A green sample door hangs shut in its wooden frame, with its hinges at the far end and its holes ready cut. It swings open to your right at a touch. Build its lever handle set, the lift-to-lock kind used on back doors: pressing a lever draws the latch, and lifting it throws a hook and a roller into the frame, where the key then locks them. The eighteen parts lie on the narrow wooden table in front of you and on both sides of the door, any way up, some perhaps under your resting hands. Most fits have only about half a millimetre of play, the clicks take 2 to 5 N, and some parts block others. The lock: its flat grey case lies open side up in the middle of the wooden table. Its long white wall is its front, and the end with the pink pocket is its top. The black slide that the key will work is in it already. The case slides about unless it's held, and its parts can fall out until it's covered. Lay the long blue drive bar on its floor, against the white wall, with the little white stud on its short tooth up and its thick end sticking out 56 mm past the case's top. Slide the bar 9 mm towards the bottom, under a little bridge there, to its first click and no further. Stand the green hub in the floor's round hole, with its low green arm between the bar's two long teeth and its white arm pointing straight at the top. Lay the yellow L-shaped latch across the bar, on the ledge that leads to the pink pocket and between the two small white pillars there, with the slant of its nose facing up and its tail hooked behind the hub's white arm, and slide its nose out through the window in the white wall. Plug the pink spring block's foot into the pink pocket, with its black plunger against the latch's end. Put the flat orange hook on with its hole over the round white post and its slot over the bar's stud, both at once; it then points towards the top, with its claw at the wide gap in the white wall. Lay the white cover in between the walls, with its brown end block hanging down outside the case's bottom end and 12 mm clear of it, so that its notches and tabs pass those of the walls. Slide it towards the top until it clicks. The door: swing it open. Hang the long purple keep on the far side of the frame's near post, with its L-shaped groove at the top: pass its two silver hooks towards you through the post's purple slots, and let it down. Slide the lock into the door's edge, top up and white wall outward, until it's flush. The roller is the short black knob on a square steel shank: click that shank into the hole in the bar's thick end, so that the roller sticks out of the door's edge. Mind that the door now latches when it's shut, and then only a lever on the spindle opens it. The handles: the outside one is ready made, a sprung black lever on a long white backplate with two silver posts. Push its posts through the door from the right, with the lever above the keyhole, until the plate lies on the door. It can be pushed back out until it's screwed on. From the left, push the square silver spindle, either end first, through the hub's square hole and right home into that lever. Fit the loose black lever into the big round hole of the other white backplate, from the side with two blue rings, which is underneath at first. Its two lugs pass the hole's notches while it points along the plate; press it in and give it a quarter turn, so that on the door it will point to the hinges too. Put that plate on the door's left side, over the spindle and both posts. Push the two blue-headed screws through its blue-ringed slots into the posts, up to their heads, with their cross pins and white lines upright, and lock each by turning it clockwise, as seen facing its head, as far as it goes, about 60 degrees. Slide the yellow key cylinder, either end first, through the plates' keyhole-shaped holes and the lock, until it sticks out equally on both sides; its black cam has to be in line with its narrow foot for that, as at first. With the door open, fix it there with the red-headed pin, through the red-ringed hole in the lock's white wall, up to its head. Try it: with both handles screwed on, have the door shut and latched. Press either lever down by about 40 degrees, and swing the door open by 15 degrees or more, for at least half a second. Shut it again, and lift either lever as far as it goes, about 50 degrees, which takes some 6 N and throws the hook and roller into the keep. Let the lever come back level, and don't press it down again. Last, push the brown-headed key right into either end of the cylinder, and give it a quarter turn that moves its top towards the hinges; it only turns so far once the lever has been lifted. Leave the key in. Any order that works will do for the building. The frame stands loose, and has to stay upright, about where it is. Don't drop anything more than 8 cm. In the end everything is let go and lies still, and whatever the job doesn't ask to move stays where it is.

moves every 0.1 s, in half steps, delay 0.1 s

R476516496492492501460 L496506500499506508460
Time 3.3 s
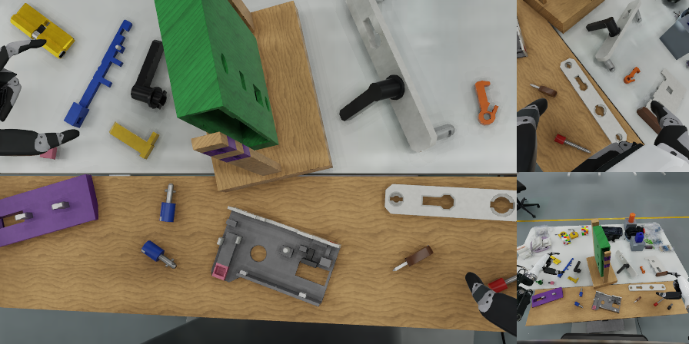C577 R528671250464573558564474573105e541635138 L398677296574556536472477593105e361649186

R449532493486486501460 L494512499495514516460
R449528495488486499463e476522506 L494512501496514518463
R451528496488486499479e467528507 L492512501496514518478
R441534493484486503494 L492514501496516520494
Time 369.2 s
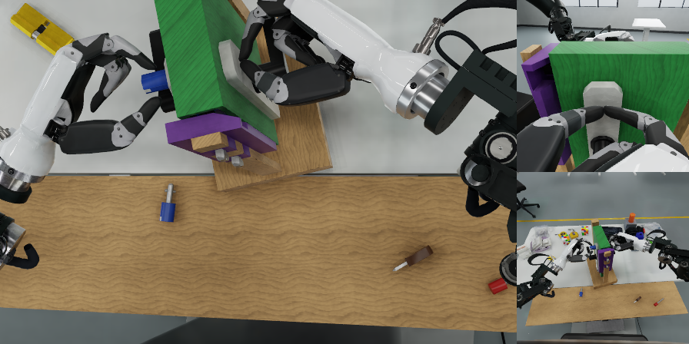C577 R465643290403516480480500598000e544625211 L443638285600500503497466594026e348629215

R536498503 L465504489505504506500
R549496504 L448510485507508511500
R561496506 L459518486512512521506e474480484
R563496506 L477524488516516527506e486484495
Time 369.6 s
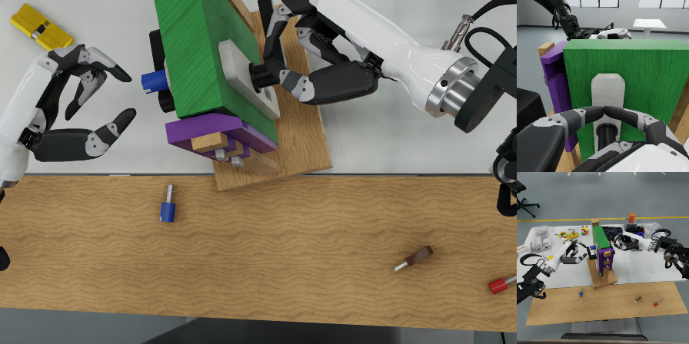C577 R473642290403516480479500598000e546624210 L436641282600509497506461592027e344626213

R541498504 L483524490516518525505
R516498505 L483524490516518527500
L485524489517518529500
L485524489516520527500
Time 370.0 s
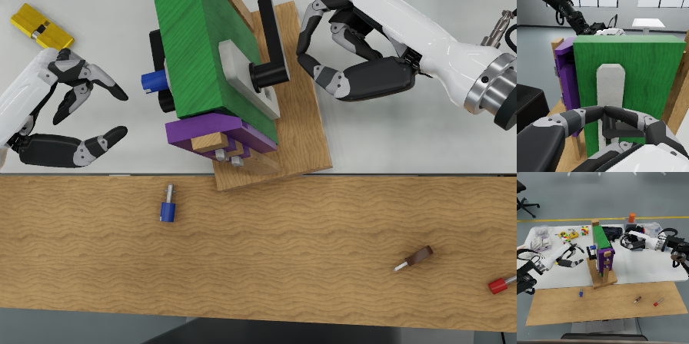C577 R478641290403516480480500598000e548622209 L433646279595529486527454585028e342621214

L485524489516520527500
L485524489516518527500
L487522489516518527500e496488504
L487522489516518527500e499488506
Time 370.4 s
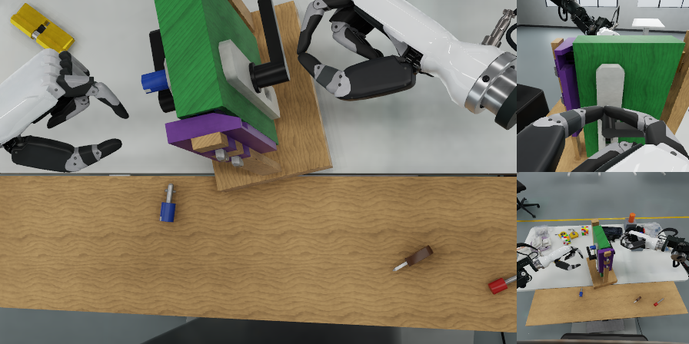C577 R478641290403516481480500598000e548622209 L431652275584550477548452573029e341617217

L485520491516518527500
L485522487516520527500
L487522487516520527500
L489524487516520527500
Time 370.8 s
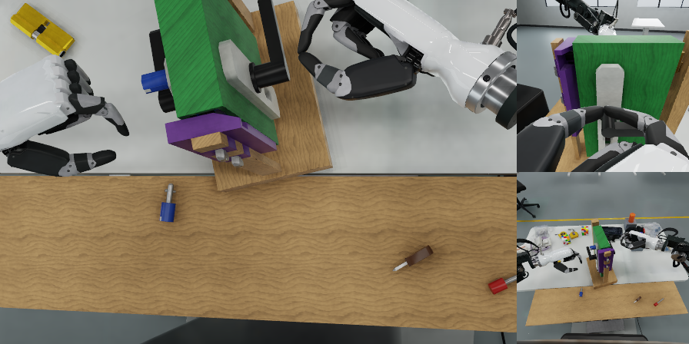C577 R478641290403516481480500598000e548622209 L428658272568568474567456560029e341614219

L489526487516520527500
L489528485516520525500
L491528485514522525500
L492532483514522525500
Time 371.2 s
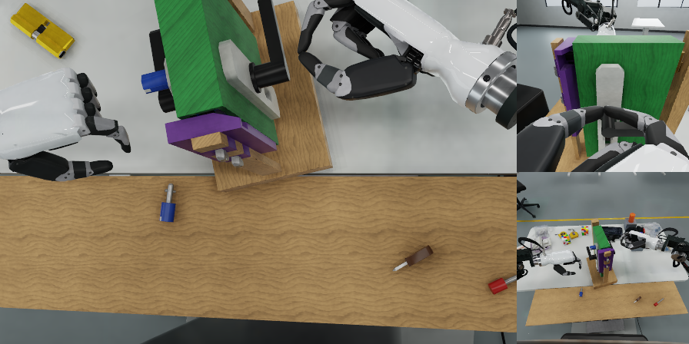C577 R478641290403516481480500598000e548622209 L426665269549583473583465543029e341611221

L494534482514522525500
L494538480514524525500
L496546480512526523500
L498552478510526523500
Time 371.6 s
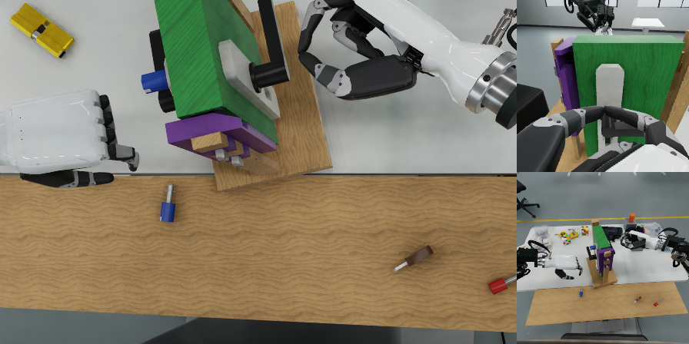C577 R478641290403516481480500598000e548622209 L424674264528593476594478525029e344609225

L502558478508526521500e529496533
L504562478504526518500e536498537
L501548486503520514500
L503548486503518512500
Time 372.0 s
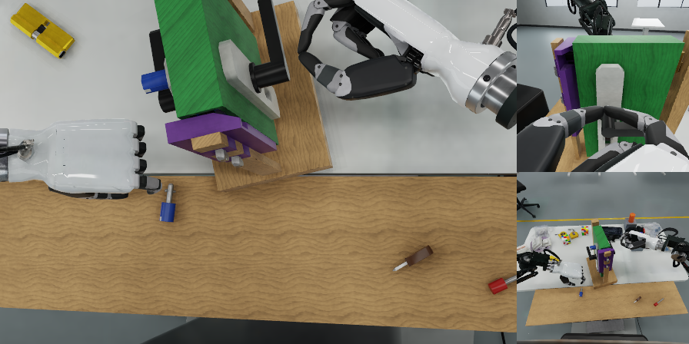C577 R478641290403516481480500598000e548622209 L423687260511596476599490508029e349611230

L504554482503520512500
L504552480501518512500
L503530490499510506500e526492524
L501524494498504502500e522488520
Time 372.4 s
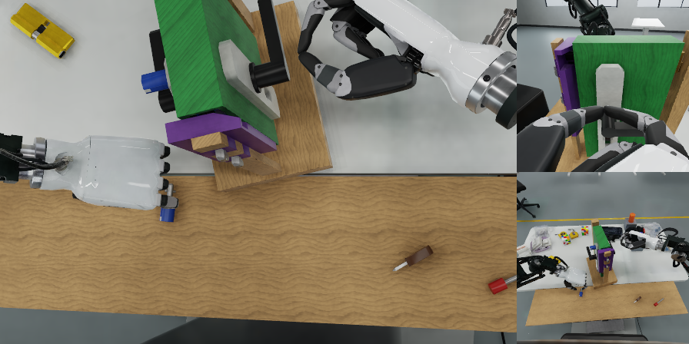C577 R478641290403516481480500598000e548622209 L424696256503597475600496496029e355613234

L496528500
L499528494502502502500
L499524494
L501518494
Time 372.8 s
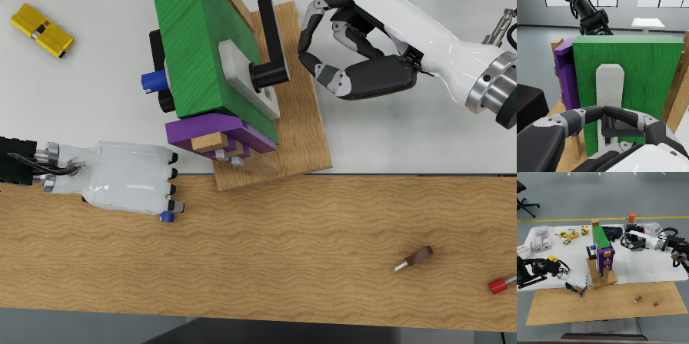C577 R478641290403516481480500598000e548622209 L424701255501597477600498495029e358613236

L500516498500502502500e515494513
L500514498e517490514
L498510500
L500510500
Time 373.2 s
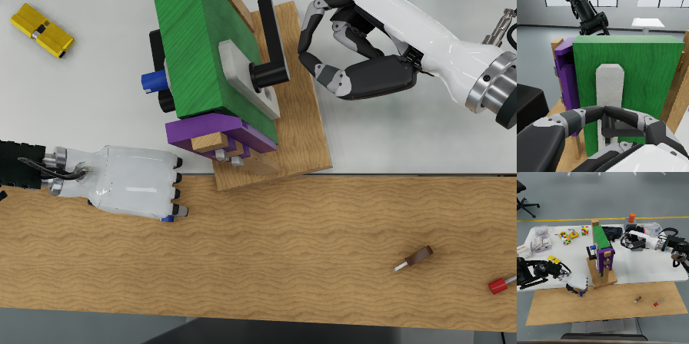C577 R478641290403516481480500598000e548622209 L424704255500597477600499494029e360613237

L502512498
L502510498
L500504498e511492509
Le509490509
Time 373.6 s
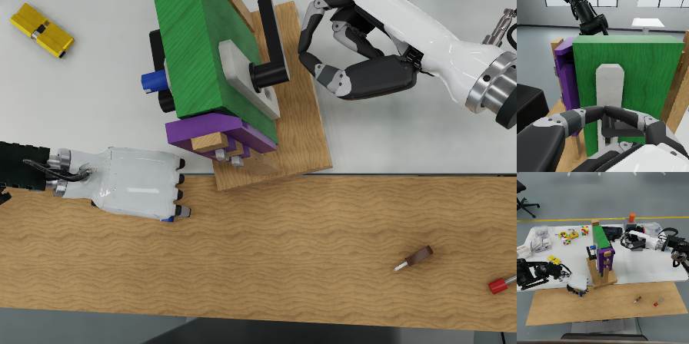C577 R478641290403516481480500598000e548622209 L424706254500597476600499495029e360614237

hold
hold
hold
hold
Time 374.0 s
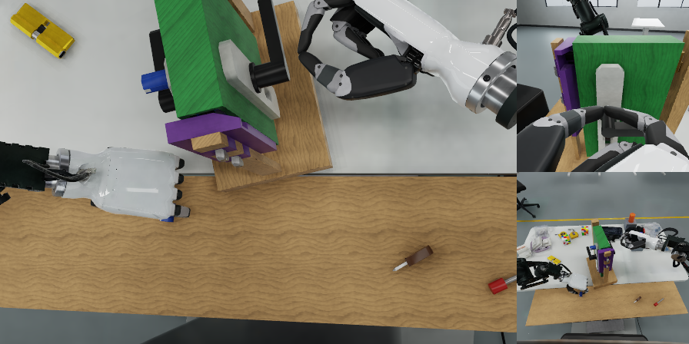C577 R478641290403516481480500598000e548622209 L424706254500597477600499494029e361613238

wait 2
L500508500
L500514498500502500500
L498516496
L498516496
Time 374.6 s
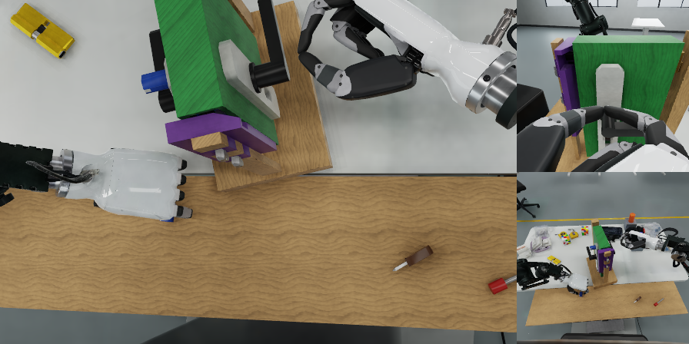C577 R478641290403516481480500598000e548622209 L424708254500597477600499493029e362614238

L498516496e515500507
L497516494e517498509
L496510500
L496506500500502500484
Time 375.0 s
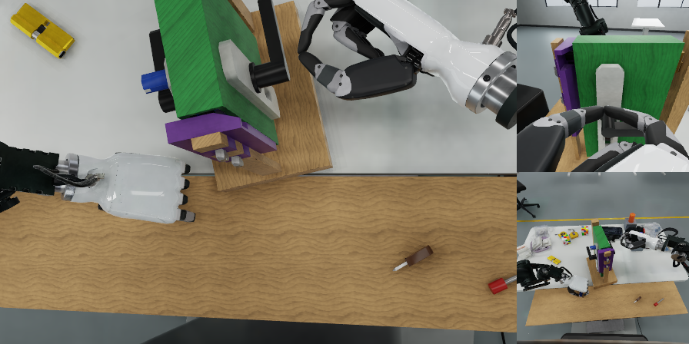C577 R478641290403516481480500598000e548622209 L424710253499597477600499493029e364614239

L498504500500500500484
L498504498498500502478
L498502500498500502486
L498502500500500500488
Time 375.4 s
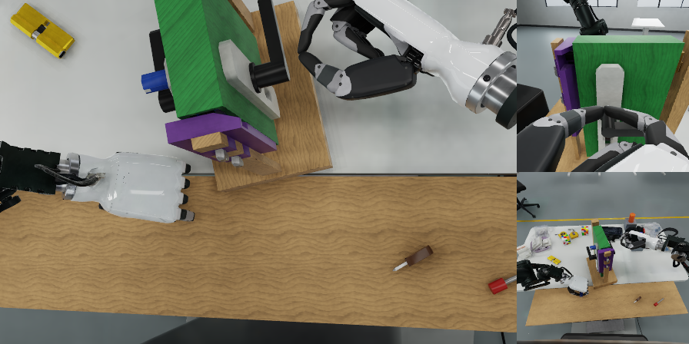C577 R478641290403516481480500598000e548622209 L424711253499597476600499493017e365615239

L498502500500500500488
L498502500500500500488
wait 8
R498516474493504507527 L498480500498498500490
R493534448485508515527 L500458498496496500490
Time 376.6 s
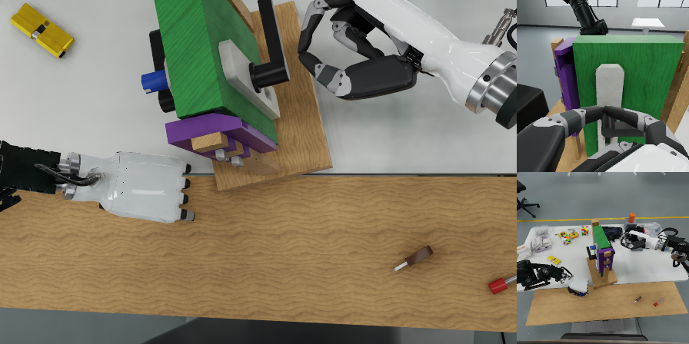C577 R478641289403514482482500598007e549624206 L423710253499597476600499493017e364613239

R494550436481508516516 L504444504498496496490
R496550436481510516505 L508456503491490493490
R496546436482510518500 L510470501485484491490
R496548434480508518500 L510478499485482491490e498492500
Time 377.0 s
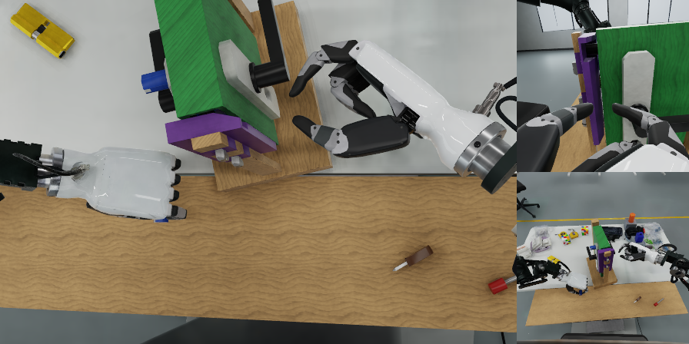C577 R476650277401500487487510599019e552630195 L425701253505595469600495501017e361609239

R490546439481510516500 L510484501485482491490e498494500
R486548439481510516500 L508486499485484493490
R484548435479508516500 L508488499485482493490
R476550440479510514500 L510486499485482491490
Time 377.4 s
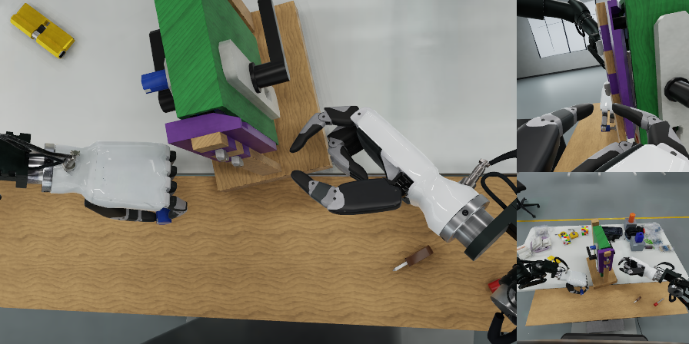C577 R475658265401488495492521597019e552635184 L427698253515590460598491515017e360609238

R469550447481512514500 L510486497483482491490
R465548447481510514500 L508486499485482491490
R477528466489506509500 L504492502491490495490
R471528472489506507500 L506492499489490495490
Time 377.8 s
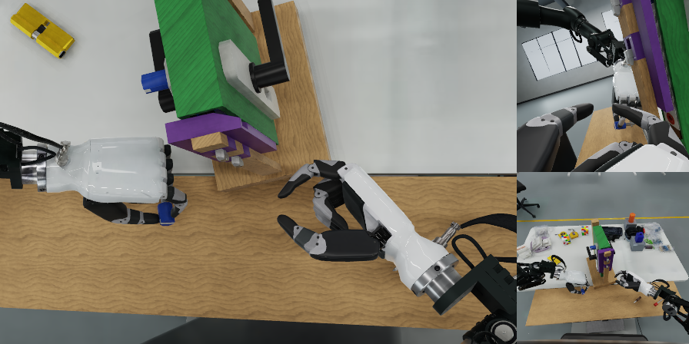C577 R469667256402480503497532595019e548640175 L429695253524585453595488527017e358611237

R461538471486508505500 L510488499487484491490
R450546460483510508500 L510486497485482491490
R468526477491506507500 L506490497489490495490
R456512484492504505500 L508490499489488493490
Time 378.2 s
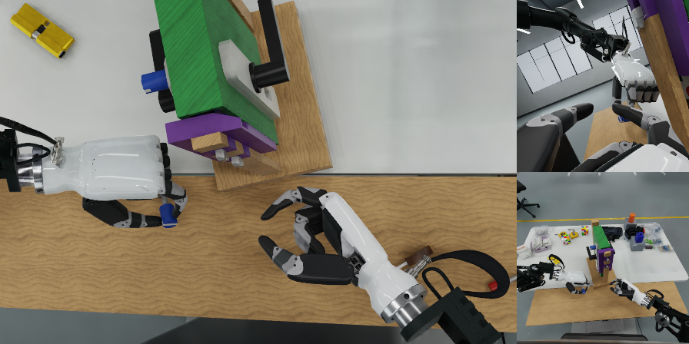C577 R462674251403477510500540592019e543644172 L431693253533579449592487538017e357612235

R439510492492506503500 L512484501483482490490
R439506488494502505500 L508488499485484491490
R469498495 L510486499485482491490
R492500499 L514480497479474488490
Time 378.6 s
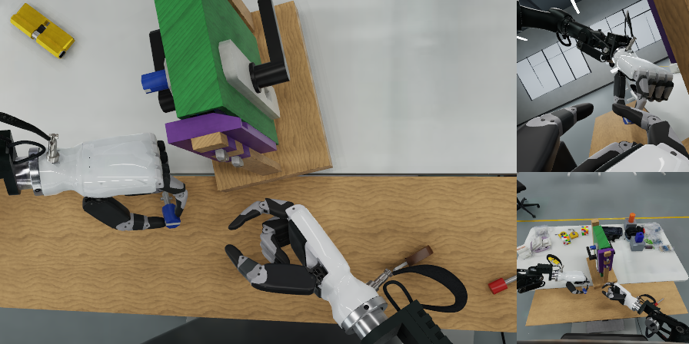C577 R453676250404476513502542591019e539647171 L433690254545571445585486551017e355614234

L516480497477472488490
L514482495475474488490
L516480497475474486490
L514480497477474486490
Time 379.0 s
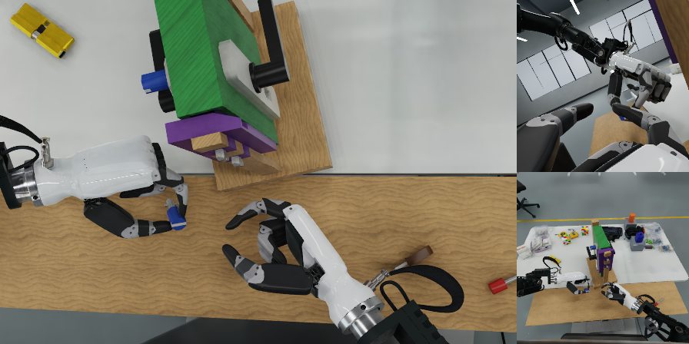C577 R453676250404477513502543590019e538647171 L436686254562555445571490570017e351615230

L514480497477474488490e477518468
L514480497477472488490e477518466
L516478497477472486490
L516480495477474486490
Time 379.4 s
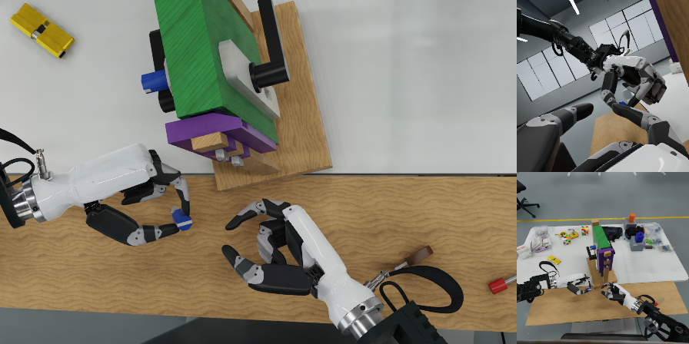C577 R453676249404477513502543590019e538647171 L439682254577540450555498583017e348618225

L516478497477474486490
L514480497475472488490
L514480497477472488490
L516478495477474486490
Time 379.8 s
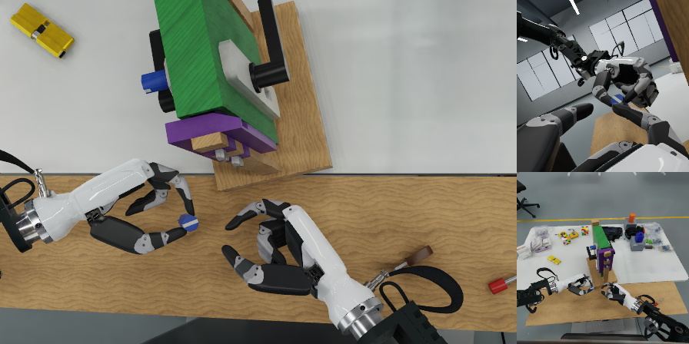C577 R453676249404477513502543590019e538647171 L442678254589524462537509592017e345620220

L516478495477474486490
L516480497477474488490e489518471
L516480497477474488490e491520469
L516478497475472486490
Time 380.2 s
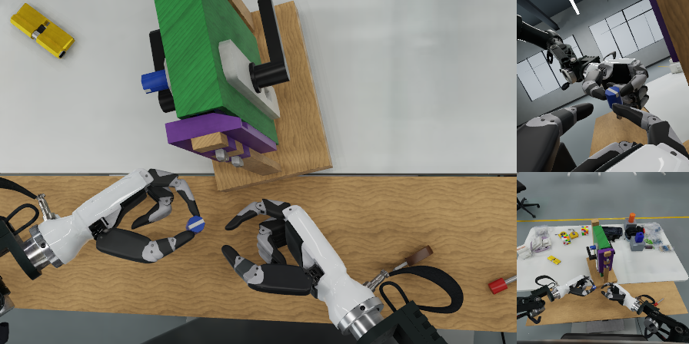C577 R453676249404477513502543590019e538647171 L444674254597511477520523595017e344623216

L516480495477476488490
L514482495483480490490
L510484499487484491490
L506490499491492495490
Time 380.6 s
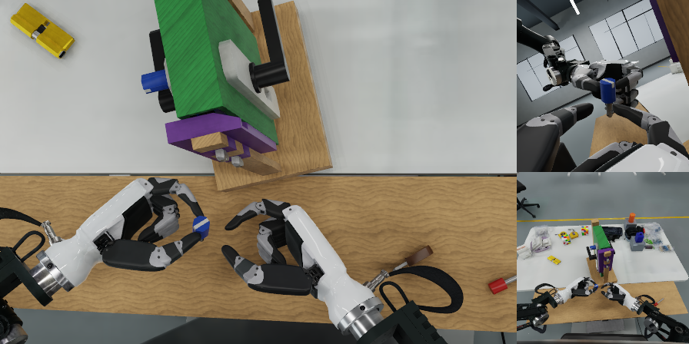C577 R453676249404477513502543590019e538647171 L446671254600501492507535593017e343626212

L506492499493492495490
L506490499489488495490
L508488497487486493490
L508488499489488493490
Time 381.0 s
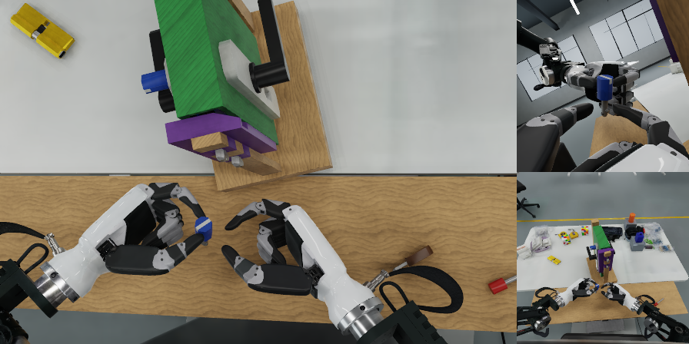C577 R453676249404477513502543590019e538647171 L447669254600497500502542591017e343628210

L508492499493492495490
L504494502
Le499506490
Le499504490
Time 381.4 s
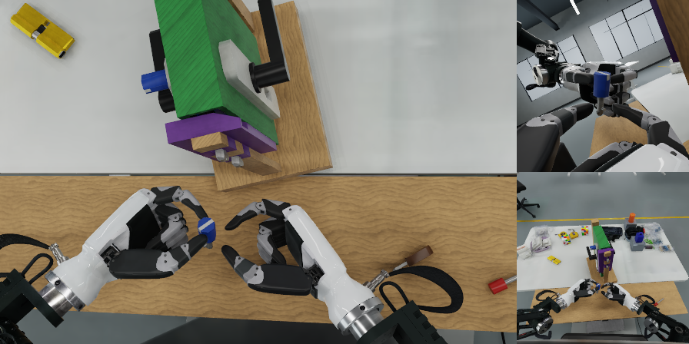C577 R453676249404477513502543590019e538647171 L448669254600495503499544590017e344629209

hold
hold
hold
R490500499
R482498500498500500500
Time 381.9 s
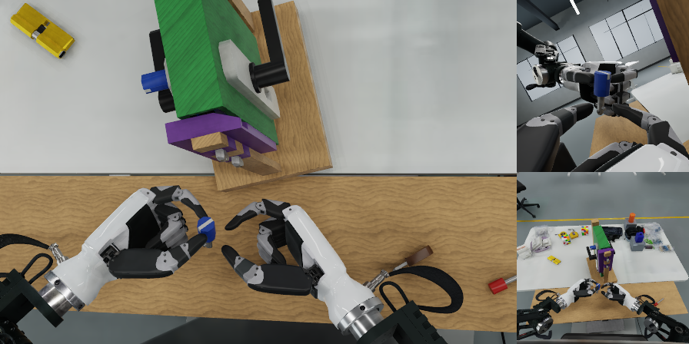C577 R453676249404477514502543590020e538647171 L448669253600495503499544590017e344630208

R484498499
R488496501498498502500
R488498501
R488498501
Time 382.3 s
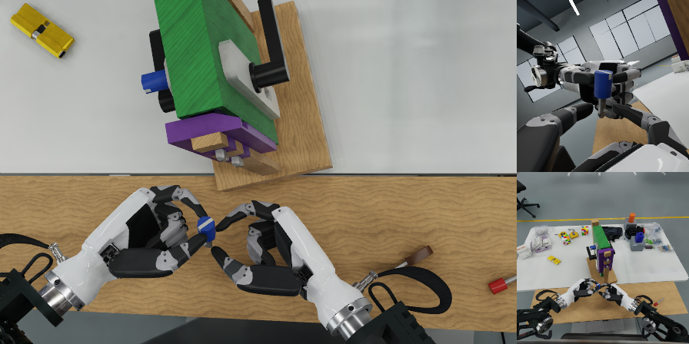C577 R449676249404476513501544590020e536648171 L448668254600495503499544590017e344630208

R488500503
R492500503
R494500503498500498485
R494500503498500498485
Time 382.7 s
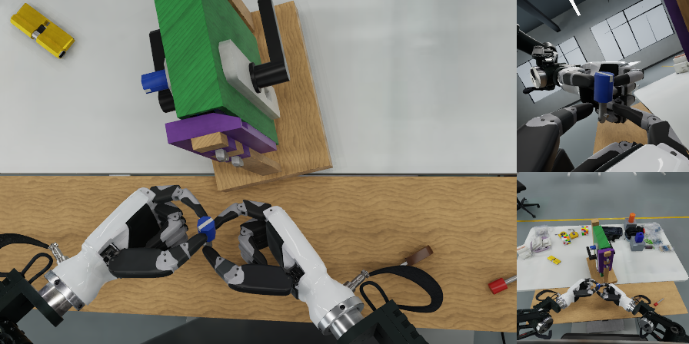C577 R448676249404477513501545589018e535648172 L448668254600495503499544590017e344630208

R496496502500500500486
R498498502502500500494
R500498502
hold
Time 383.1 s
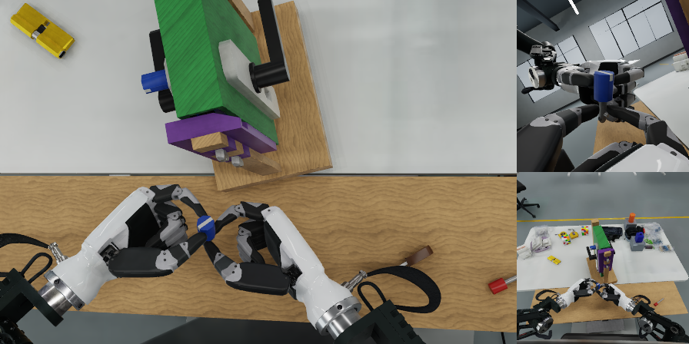C577 R447676249404477513501545589007e535648172 L448668254600495503499544590017e344630208

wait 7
L500500498500500500524
L500500498500500500524
L500500498500500500513
L498500502500498502505
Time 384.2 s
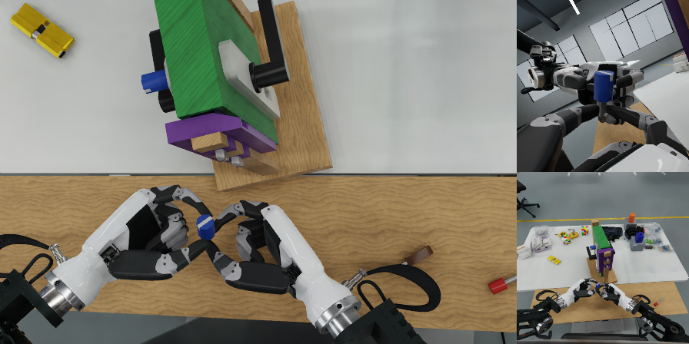C577 R447675249404477513501544590007e535648172 L448668253600495503500544590029e344630208

hold
hold
hold
hold
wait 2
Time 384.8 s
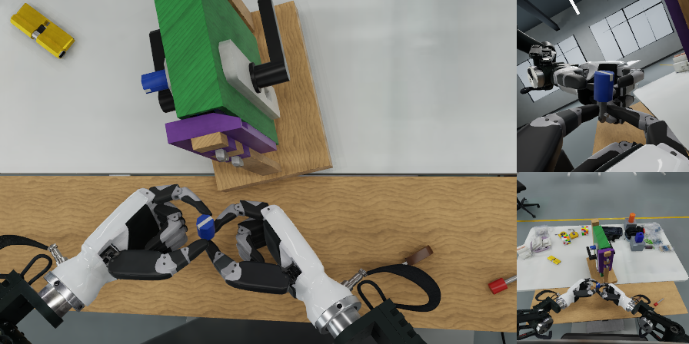C577 R447675249404477513501545590007e535648172 L448668254600495504499544590029e344629208

hold
L498500500
L494500501
L488500501
L482500502
L458498502502504502500
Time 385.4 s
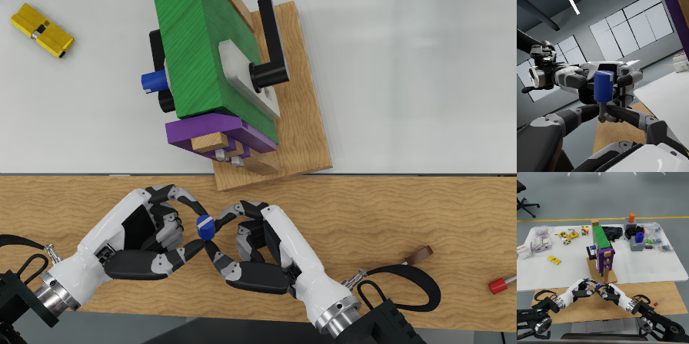C577 R447675249404477513501545589007e535648172 L446668253600496503499544590029e342627207

L436496500504506504500
R495498492493486495498 L452494500511512511500e471456489
R493494487489472489498 L478492498516522519500e482464504
R493488489491466485498 L490486499518524518500
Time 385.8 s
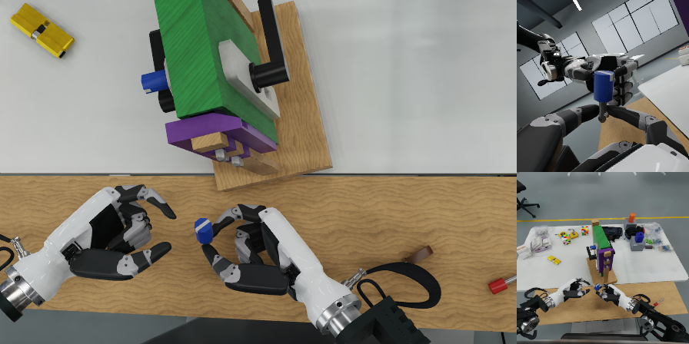C577 R446676247402481505494550587007e538647175 L438667252600504492506538592029e337619206

R493488489491466485498 L492484501520524518500
R493486489493466485498 L496486498518526518500
R493488489493466485498 L496486500518526518500
R491488491491466485498 L496486498520524518500
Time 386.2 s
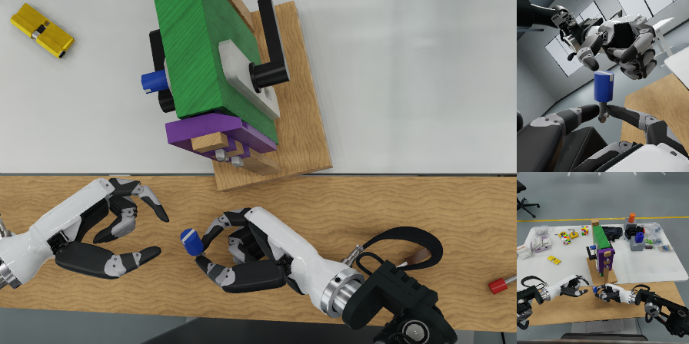C577 R444674244402490481479559578007e542642186 L437665251595520475519527594029e335612209

R491490493491466485498 L496486498520524520500
R491490493493466485498 L496486498518526520500
R489490491493466487498 L496484498518526518500
R487488491491466487498e488454585 L498486498518524518500
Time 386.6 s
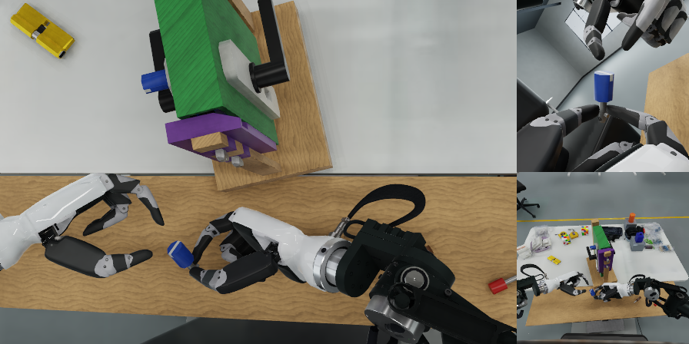C577 R442673240409497458467568566007e541637199 L436662250585537462534518592029e335607213

R487488493491466485498e482446590 L498486498518524518500
R492484505495466484498 L498484498518526518500
R488486497493466485498 L496484498520526518500
R488492499497480492498 L498484500520524518500
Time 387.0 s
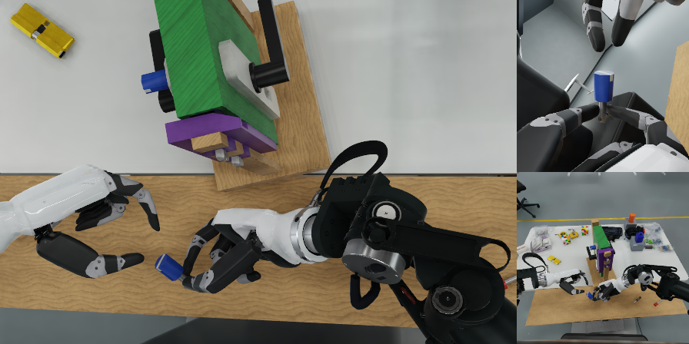C577 R441672237423501437461578549007e537629212 L436660248570554453549512587029e335602215

R492492505502494500498e495468531 L498484498518524518500
Re506466522 L498484498520526518500
R503496514 L498484500520526518500
R501498508 L500484498518526518500
